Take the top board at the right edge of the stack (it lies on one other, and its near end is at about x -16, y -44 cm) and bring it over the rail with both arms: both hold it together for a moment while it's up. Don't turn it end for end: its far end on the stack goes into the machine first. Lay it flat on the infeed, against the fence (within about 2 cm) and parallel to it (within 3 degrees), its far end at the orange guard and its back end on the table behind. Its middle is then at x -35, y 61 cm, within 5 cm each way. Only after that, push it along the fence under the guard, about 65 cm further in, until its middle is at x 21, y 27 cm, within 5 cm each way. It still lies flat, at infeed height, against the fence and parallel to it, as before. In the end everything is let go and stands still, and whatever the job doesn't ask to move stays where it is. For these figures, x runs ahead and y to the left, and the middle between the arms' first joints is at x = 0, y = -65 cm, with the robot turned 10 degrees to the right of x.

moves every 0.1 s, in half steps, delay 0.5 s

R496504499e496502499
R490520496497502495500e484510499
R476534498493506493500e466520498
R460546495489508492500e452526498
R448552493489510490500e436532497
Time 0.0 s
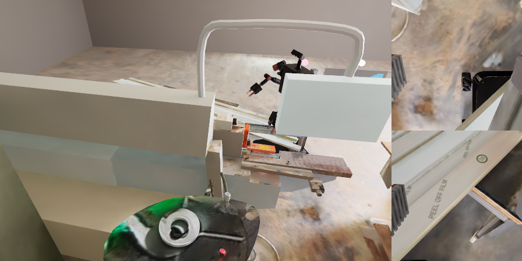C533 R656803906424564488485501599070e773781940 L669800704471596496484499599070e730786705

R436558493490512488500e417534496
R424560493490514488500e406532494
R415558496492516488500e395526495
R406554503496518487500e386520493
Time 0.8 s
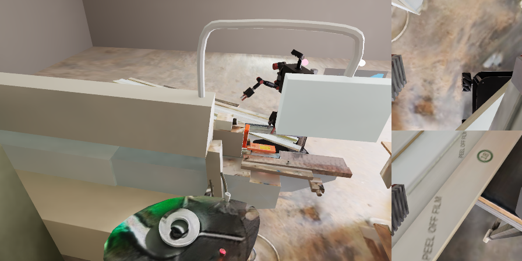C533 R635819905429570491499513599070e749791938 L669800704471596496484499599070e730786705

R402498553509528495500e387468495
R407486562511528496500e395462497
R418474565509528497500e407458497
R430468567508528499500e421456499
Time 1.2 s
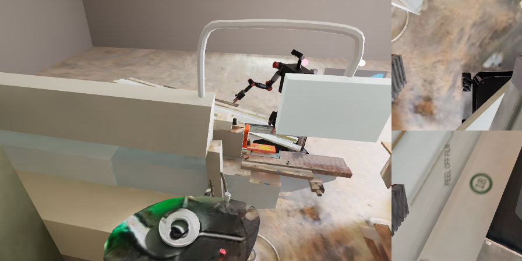C533 R612828908434575501516513598070e723792936 L669800704471596496484499599070e730786705

R443468563510526502500e435458499
R458470556508520501500e451466500
R473478542504514501500e467474503
R486490524502510500500e482484501
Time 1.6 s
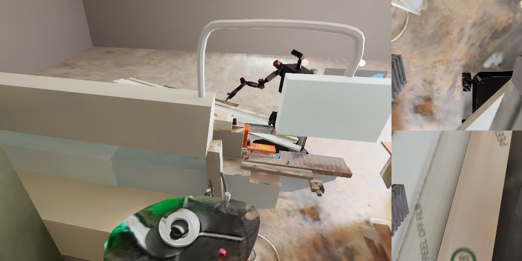C533 R591825920439577519537506593070e700785935 L669800704471596496484499599070e730786705

R498502510e494494501
R506508503
R506510501
R506510503
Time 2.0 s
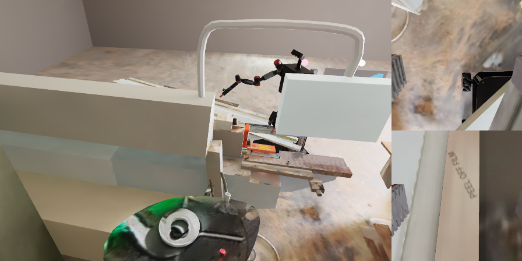C533 R579818932442574533552502586070e686777934 L669800704471596496484499599070e730786705

R506508503
R506508501
R504506501
R502504500
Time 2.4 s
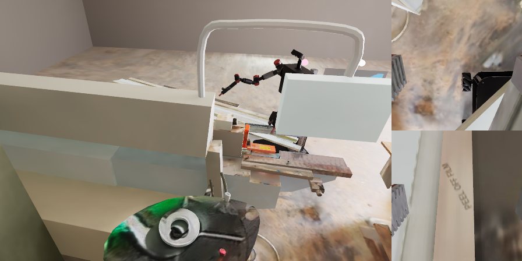C533 R577816935442573536554501584070e684775935 L669800704471596496484499599070e730786705

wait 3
R497506493e496498499
R487524480500496498500e488492500
R481544470500494498500e482484501
R474552473498494500500e475478502
R474556488e473474504
R476552508500502498500e471470503
R478540525502504500500e473472504
R481524531502506502500e479476505
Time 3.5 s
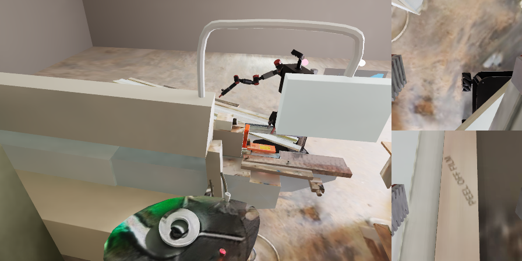C533 R576821932443574535553501585070e683774935 L669800704471596496484499599070e730786705

R488512522e488486502
R494504509e496494501
hold
hold
